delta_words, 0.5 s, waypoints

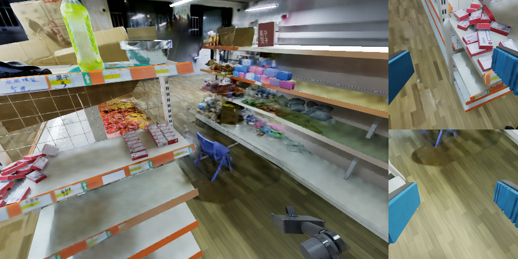R 375 700 464, 1 70 71, 100 2 -3, 74. L -730 318 233, -15 59 80, 98 0 18, 74. Base. Head 0 28. Camera 464, -1 48 88, 100 1 0

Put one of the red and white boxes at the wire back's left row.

R right 0 tipaway 0 L right 0 tipaway 0 B515481479
